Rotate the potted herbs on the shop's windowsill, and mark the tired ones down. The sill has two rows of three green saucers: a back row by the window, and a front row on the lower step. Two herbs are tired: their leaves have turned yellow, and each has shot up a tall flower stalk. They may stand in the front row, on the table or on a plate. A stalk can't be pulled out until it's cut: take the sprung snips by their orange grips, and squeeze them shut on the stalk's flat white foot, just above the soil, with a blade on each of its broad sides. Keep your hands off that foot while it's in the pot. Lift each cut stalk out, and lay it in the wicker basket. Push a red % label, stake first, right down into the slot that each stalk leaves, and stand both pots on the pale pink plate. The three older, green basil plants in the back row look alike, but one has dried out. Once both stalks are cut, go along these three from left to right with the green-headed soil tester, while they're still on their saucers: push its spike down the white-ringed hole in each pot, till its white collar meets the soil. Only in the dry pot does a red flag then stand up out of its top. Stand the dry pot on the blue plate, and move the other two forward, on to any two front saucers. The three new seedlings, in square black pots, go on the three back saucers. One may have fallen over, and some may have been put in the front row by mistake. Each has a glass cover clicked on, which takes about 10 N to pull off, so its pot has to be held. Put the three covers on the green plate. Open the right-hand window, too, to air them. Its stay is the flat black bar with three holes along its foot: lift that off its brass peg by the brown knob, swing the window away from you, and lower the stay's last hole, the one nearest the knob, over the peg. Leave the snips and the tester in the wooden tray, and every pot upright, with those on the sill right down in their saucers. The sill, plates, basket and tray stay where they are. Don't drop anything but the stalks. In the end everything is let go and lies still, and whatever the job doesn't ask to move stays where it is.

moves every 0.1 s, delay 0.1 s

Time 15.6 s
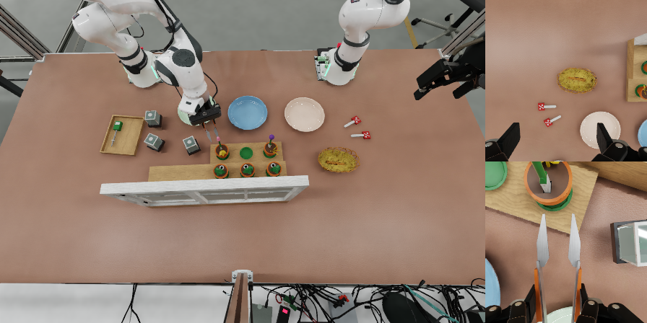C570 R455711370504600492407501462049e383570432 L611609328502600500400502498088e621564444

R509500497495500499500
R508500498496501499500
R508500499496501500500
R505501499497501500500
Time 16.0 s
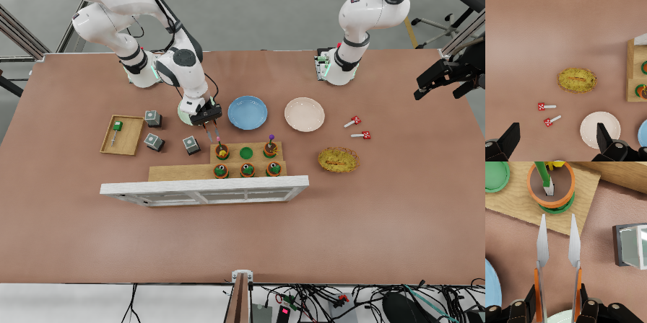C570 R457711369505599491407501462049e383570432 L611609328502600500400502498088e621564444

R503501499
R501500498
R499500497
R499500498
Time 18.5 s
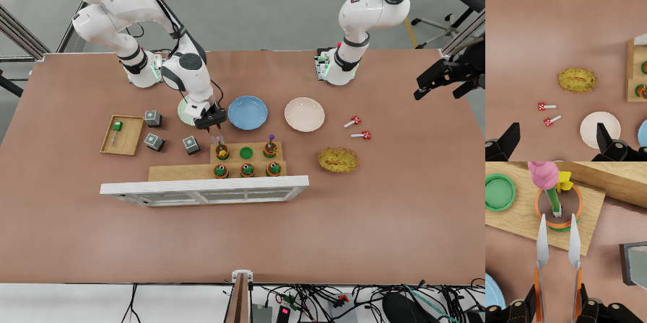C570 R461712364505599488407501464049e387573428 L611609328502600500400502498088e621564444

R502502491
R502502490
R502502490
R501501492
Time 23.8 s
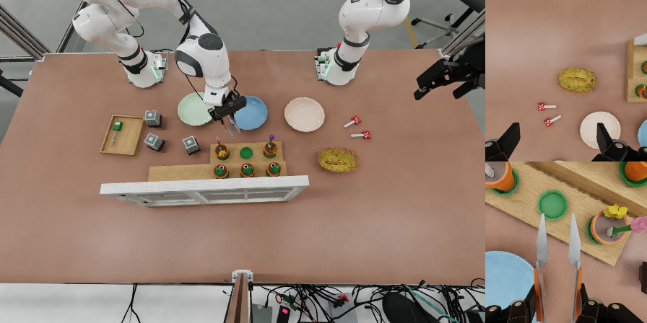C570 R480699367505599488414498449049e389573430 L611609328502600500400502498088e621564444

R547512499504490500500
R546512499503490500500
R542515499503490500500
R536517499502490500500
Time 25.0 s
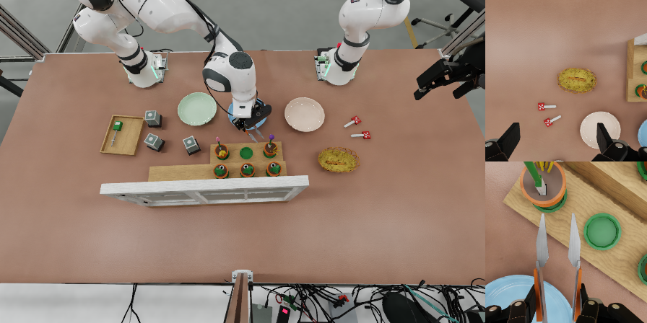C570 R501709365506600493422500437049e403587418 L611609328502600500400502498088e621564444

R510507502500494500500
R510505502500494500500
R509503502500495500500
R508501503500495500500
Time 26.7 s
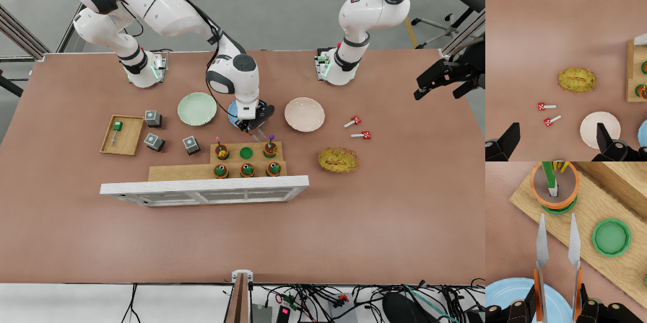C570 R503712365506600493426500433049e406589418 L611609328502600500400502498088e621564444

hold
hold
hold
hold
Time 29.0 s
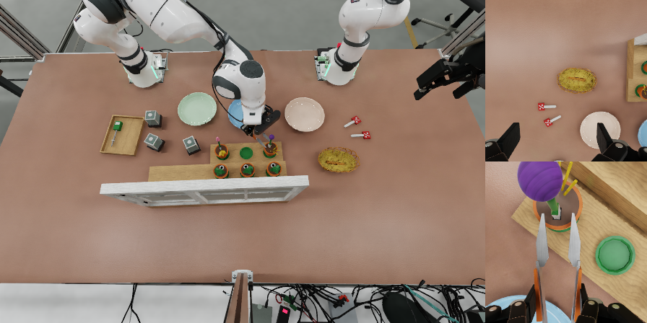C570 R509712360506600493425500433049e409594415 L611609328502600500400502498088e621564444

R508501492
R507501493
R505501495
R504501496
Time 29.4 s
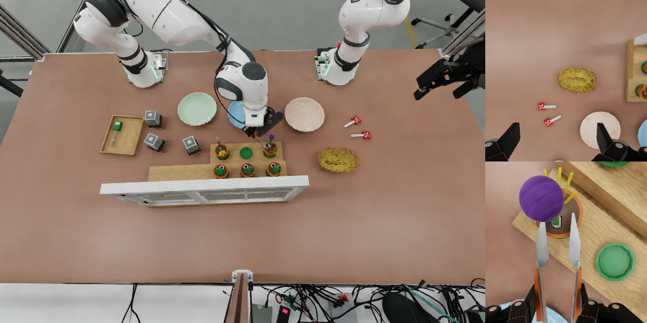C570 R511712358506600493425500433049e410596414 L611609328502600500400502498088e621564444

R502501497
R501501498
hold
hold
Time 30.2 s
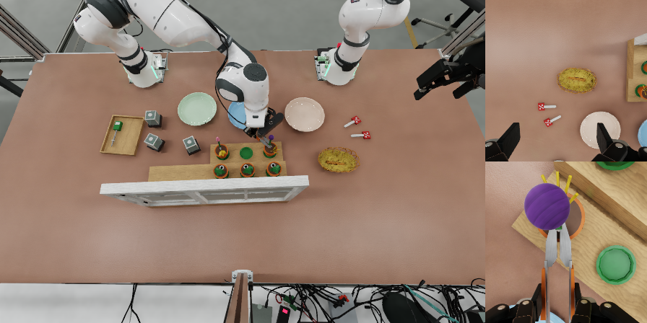C570 R511713358506600493425500433037e411597414 L611609328502600500400502498088e621564444

R500500499500500500463
R500500499500500500463
hold
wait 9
R499500500500500500514
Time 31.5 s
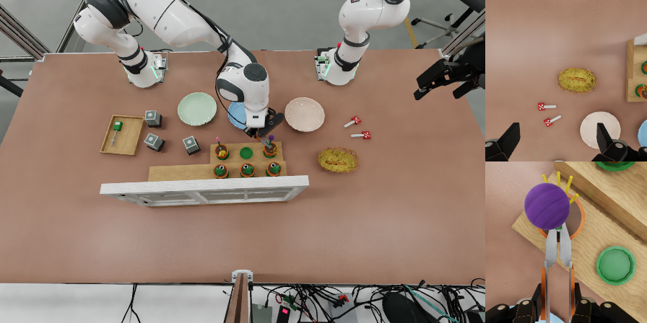C570 R511713358506600493425500433037e411597414 L611609328502600500400502498088e621564444

R499500500500500500512
R499500500500500500512
R499500500500500500505
hold
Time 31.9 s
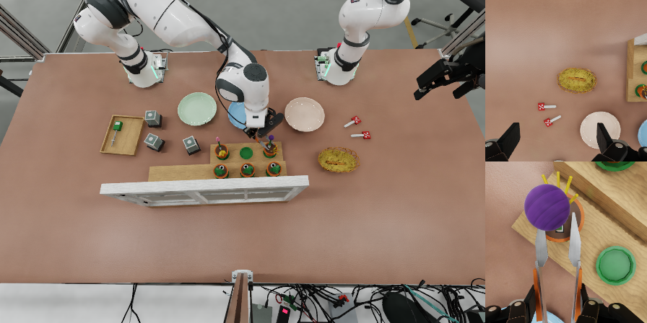C570 R511713357506600493425500433050e411597414 L611609328502600500400502498088e621564444

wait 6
R493500508
R487500516
R480497523
R475492527
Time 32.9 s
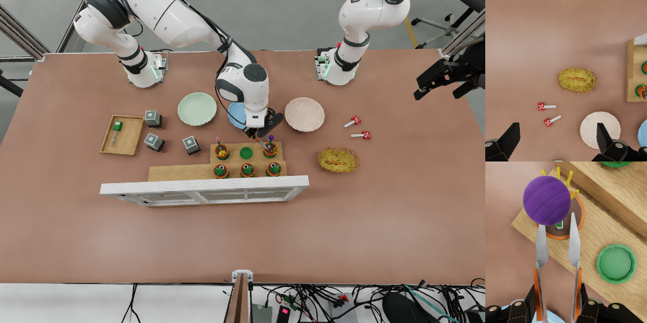C570 R511714359506600494426500433049e411596414 L611609328502600500400502498088e621564444

R471484525
R469477521499502499500
R457461515499506499500
R447448511499510499500
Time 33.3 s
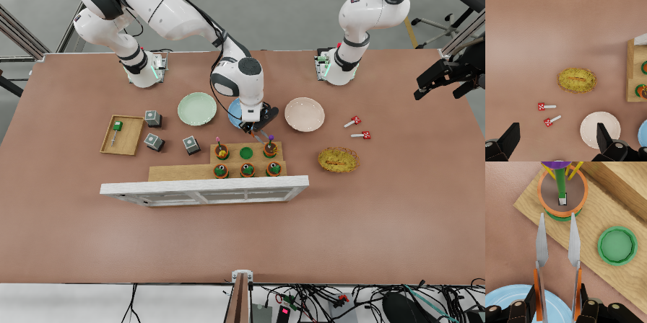C570 R505712364505600494427500432049e407590417 L611609328502600500400502498088e621564444

R436440510500513498500
R447453512501511498500
R442454514501511499500
R438458516501512499500
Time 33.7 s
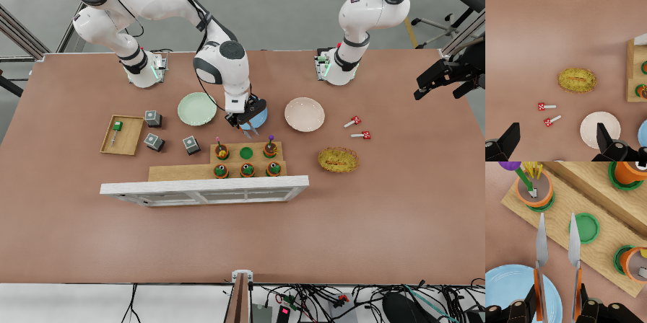C570 R492697363505600492422499437049e396579424 L611609328502600500400502498088e621564444

R431456515502513499500
R431460513502513499500
R434464512501511499500
R440469512501510498500
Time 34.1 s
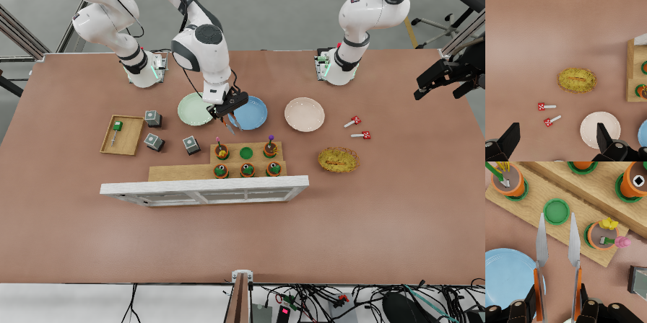C570 R476686364504600492416499445049e385571433 L611609328502600500400502498088e621564444

R454478512501507498500
R455482512501507498500
R453483511502507498500
R449483510502508498500
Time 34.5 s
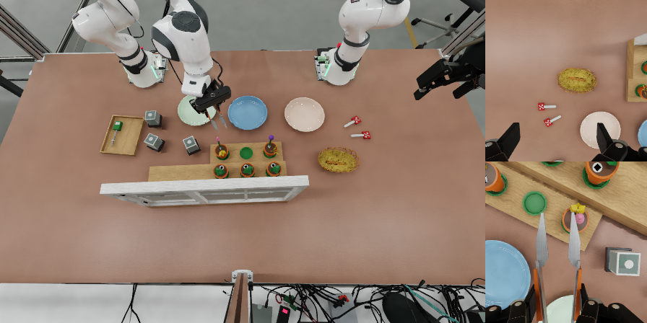C570 R463679365502600491413498451049e376566441 L611609328502600500400502498088e621564444

R456484508502507497500
R454485509501507497500
R452486510501507497500
R448487511501508497500
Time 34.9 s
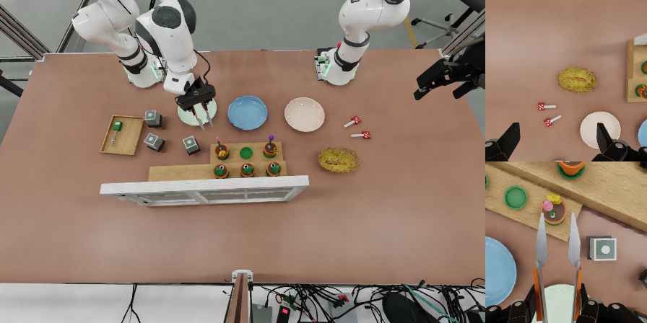C570 R451676365501600492410497456049e370564448 L611609328502600500400502498088e621564444

R456489511501506496500
R455491511501507496500
R453493511501507496500
R449494511501508496500
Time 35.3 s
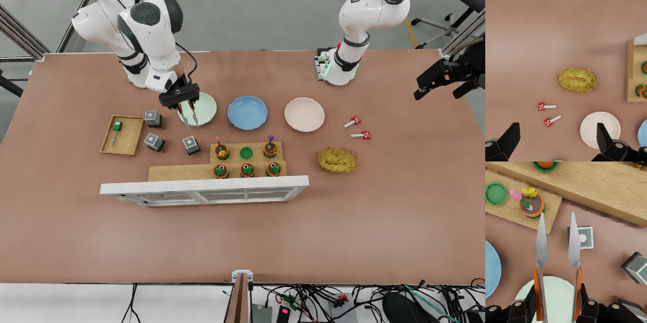C570 R439674365500600492408497461049e364563454 L611609328502600500400502498088e621564444

R457495510501506496500
R457497511501506496500
R456500512501507496500
R452502511501508496500
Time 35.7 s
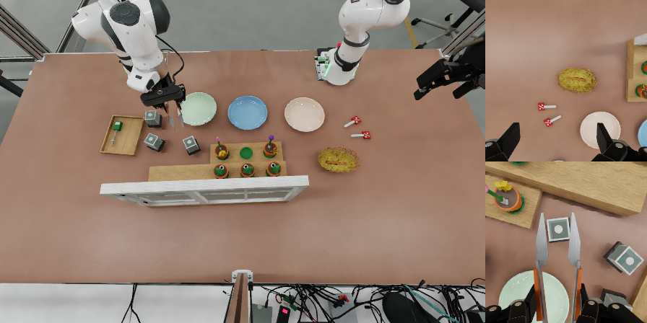C570 R426674365499600492406497466049e359564460 L611609328502600500400502498088e621564444

R459501510500507496500
R458503510500506496500e474505527
R457506510499506496500e475506526
R453509509499507496500
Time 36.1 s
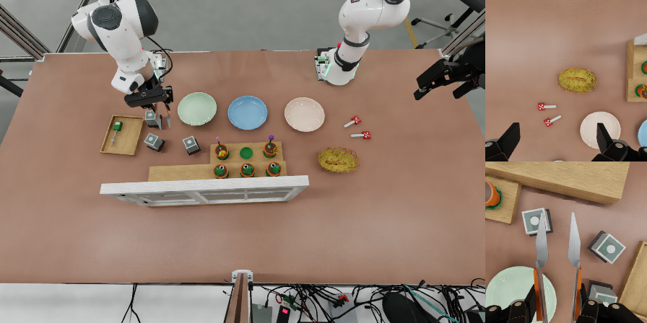C570 R414676366499600494404498472049e355564465 L611609328502600500400502498088e621564444

R460508507498505497500
R460510505497505497500
R458513504497505498500
R454516504497506498500
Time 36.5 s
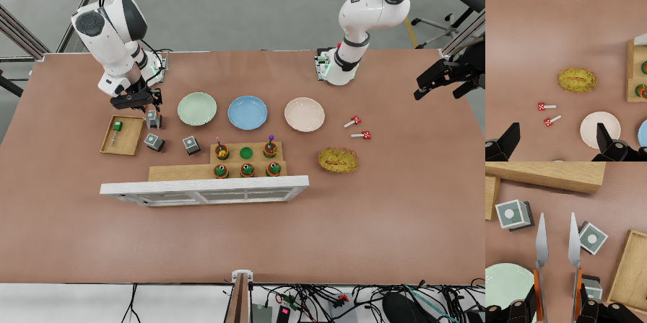C570 R402680367500600495403499478049e352565468 L611609328502600500400502498088e621564444

R461514504497505498500
R462516505497505498500
R462518505496506498500
R459521505496506498500
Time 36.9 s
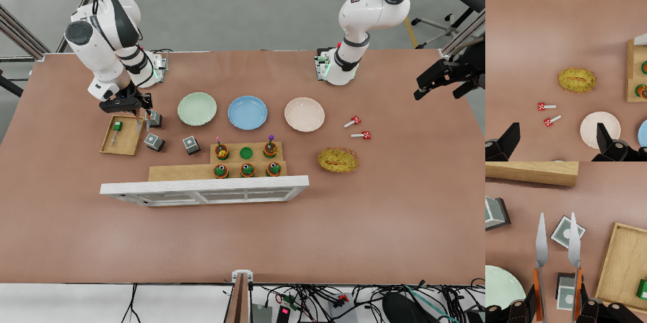C570 R391685367499600496401499483049e351565470 L611609328502600500400502498088e621564444

R465517505497505498500
R466520505497505498500
R466522504497505498500
R463527503497506498500
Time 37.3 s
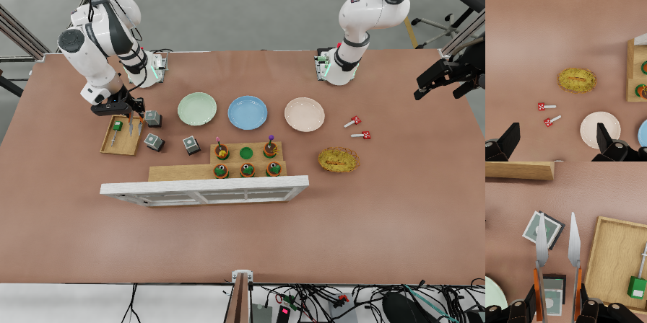C570 R380691368499600495401499489049e351565470 L611609328502600500400502498088e621564444

R469525503497505498500
R469529502498505499500
R469532502498506499500
R466536501499506499500
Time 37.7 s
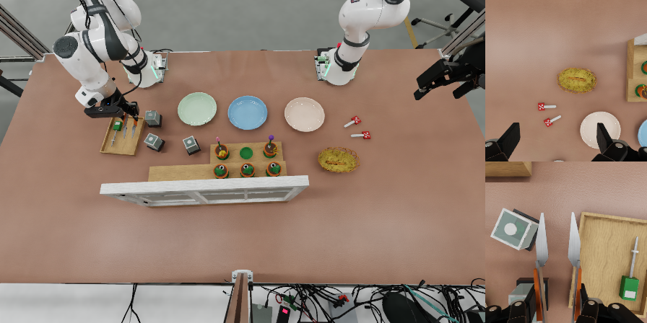C570 R371698368500600494400500494049e351565468 L611609328502600500400502498088e621564444

R471532502499505499500
R471534502499505500500
R471536501499506500500
R469540502499507500500
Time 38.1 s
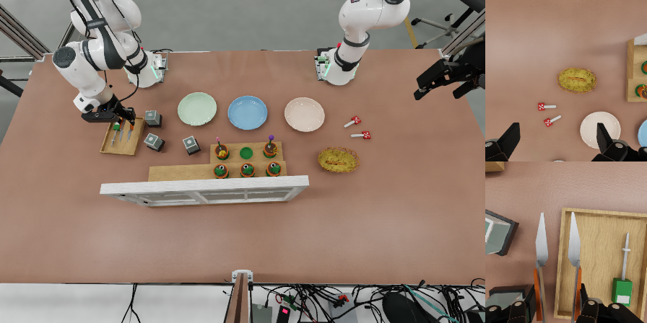C570 R363707368500600494400500499049e353564460 L611609328502600500400502498088e621564444

R473534502499506500500
R474534503500505500500
R477531502499505500500
R481525501499505499500
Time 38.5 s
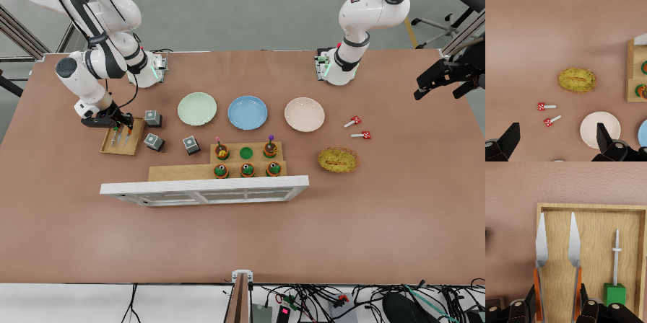C570 R355717369499600494400499504049e355564448 L611609328502600500400502498088e621564444

R487524500499504499500
R493521500499503499500
R497519498499503499500
R498513498499503500500
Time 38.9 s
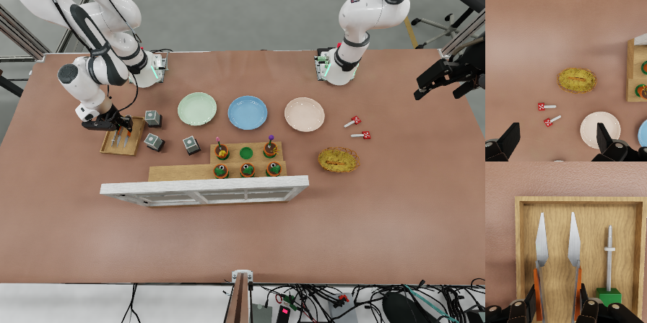C570 R352724370500600495400500506049e357565439 L611609328502600500400502498088e621564444

R497511497
R497510497498503500500
R497509497498503500500
R498509497
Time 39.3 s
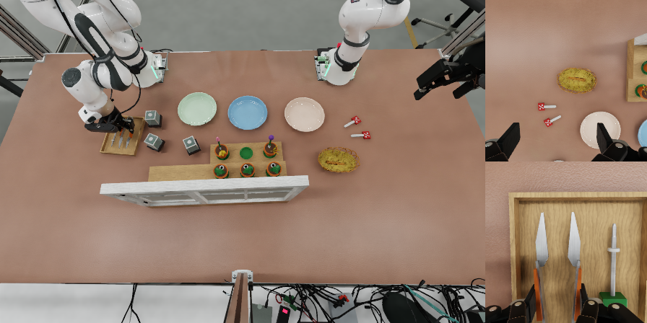C570 R351727370500600495400500506049e359566433 L611609328502600500400502498088e621564444

R498510497
R498510497
R497508498
R494505498
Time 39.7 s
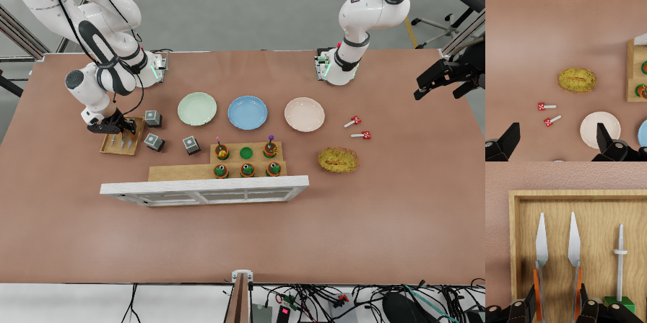C570 R353730369500600495400501506049e362568429 L611609328502600500400502498088e621564444

R492502498498503500500
R492500498498503500500
R492499498498502500500
R492499499498503501500
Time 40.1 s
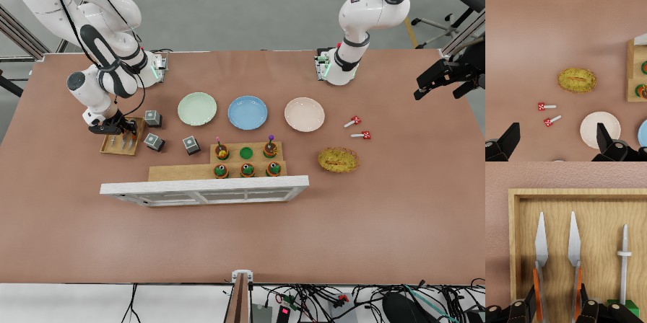C570 R353731369500600495400501506049e363568427 L611609328502600500400502498088e621564444

R494499499499502501513
R496500501499502500513
R498500502500501500512
R499500502
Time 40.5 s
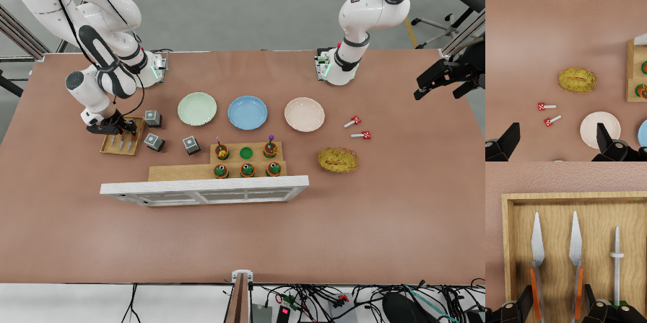C570 R351731369500600494400500508062e362568427 L611609328502600500400502498088e621564444

hold
hold
hold
hold
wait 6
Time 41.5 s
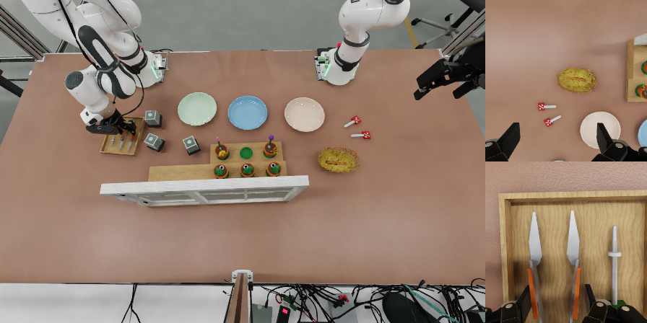C570 R351731369500600494400500508062e362568427 L611609328502600500400502498088e621564444

hold
hold
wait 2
R501493500
R501486501
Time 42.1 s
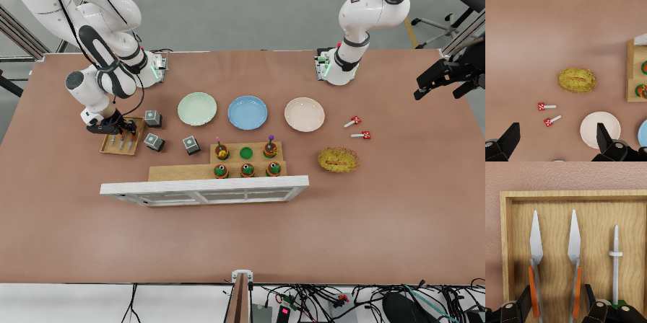C570 R351731369500600494400500507062e362568427 L611609328502600500400502498088e621564444

R502480502
R505474503
R506467504498502497500
R506462504498502497500
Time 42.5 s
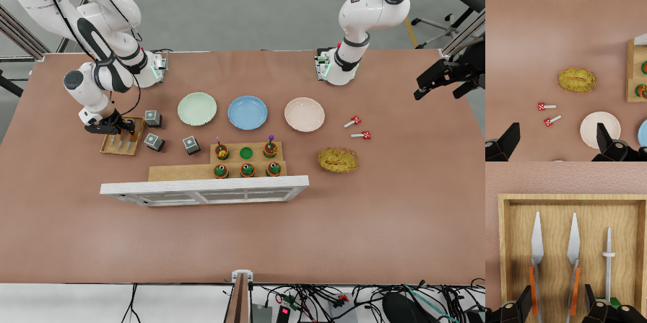C570 R350728369497600495400497506062e360567431 L611609328502600500400502498088e621564444

R504469504498502497500
R501476503498502497500
R500485502498502498500
R500491502
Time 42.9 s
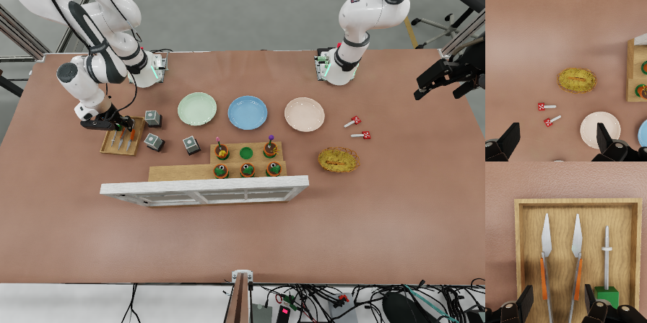C570 R351722369499600494400499507062e355565441 L611609328502600500400502498088e621564444

R499494502
R498494501
R499494500
R500494500
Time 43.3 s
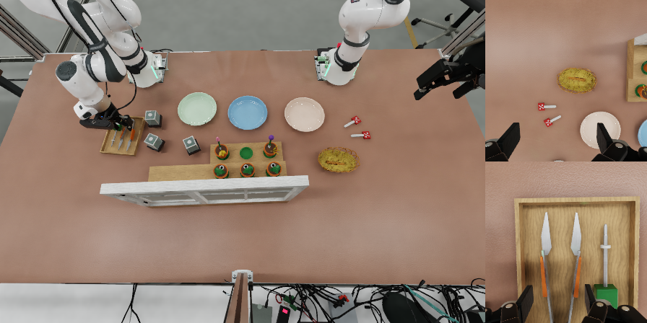C570 R351721370499600494400499508062e354564443 L611609328502600500400502498088e621564444

R501496500
R502497500
hold
hold
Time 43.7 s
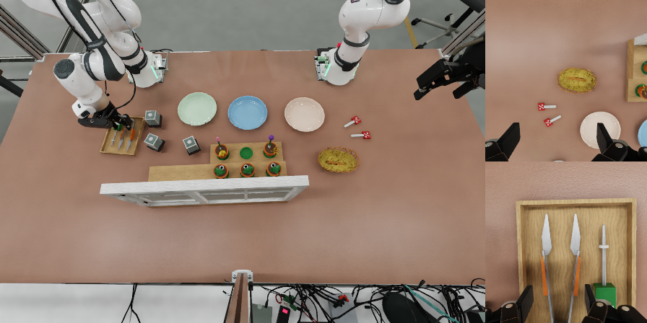C570 R351719370500600493400500508062e354564446 L611609328502600500400502498088e621564444

hold
R499502500
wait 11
L493507498501499502500e500500497
L475525493504497507500e500502489
L447553488508492514500e499504477
L417583485514485521500e497508463
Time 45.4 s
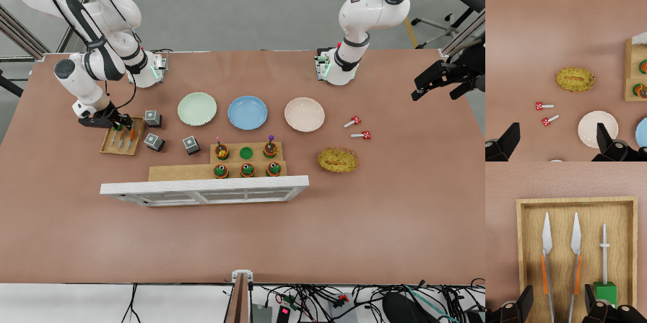C570 R351720370500600494400500508062e354564446 L609611328498600501400498497088e621565442

R500500498 L393608487520478525500e495512451
R500499497 L419585491517483518500e496511460
R500499497 L413591499521478518500e494514456
R500499497 L404593508527470520500e492518454
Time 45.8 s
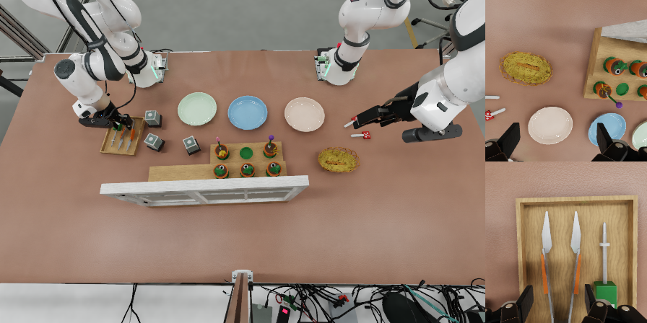C570 R351720370499600494400500508062e354564445 L582639325475596516405479479088e620567431

R500499498 L426568510521475515500e493513468
L422579517527472513500e490517464
L420583523532466511500e488521461
L417589530537461509500e486525460
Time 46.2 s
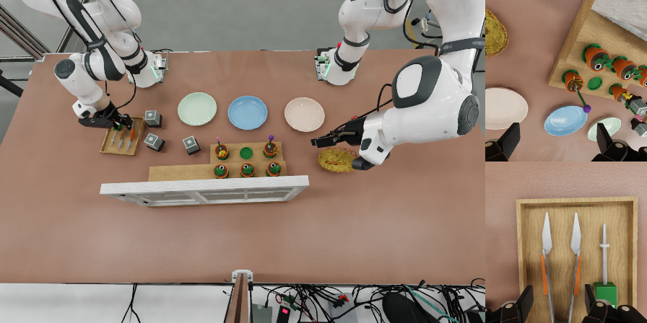C570 R351720370499600493400500508062e354564445 L557663328453583530419473448088e618573419

L427590533537463506500e486526461
L444577530533468503500e487524467
L464552521524477500500e491517478
L482524511514486499500e496508490
